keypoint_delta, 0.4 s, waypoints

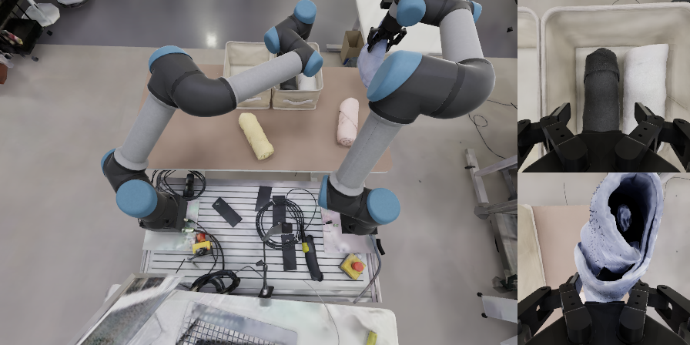R 510 753 837, 0 100 -1, 100 0 -3, 57. L 160 842 847, -1 98 20, 100 1 -1, 85. Camera 1000, 1 94 35, 100 -1 0

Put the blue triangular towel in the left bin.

R501495500539500499460500501 L500493500506498500497500500
